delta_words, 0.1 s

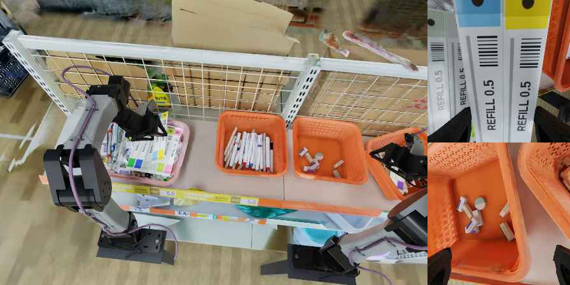R 556 742 333, -34 80 49, 83 50 -26, 81. L -173 738 415, 54 84 4, 84 -54 -4, 51. Camera 909, 2 88 47, 100 -2 0

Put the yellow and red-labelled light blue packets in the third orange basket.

R left 47 up 17 away 14 tipaway 11 ccw 2 tipleft 7 open 1 L right 50 up 10 away 4 tipaway 1 ccw 3 tipright 14 close 6
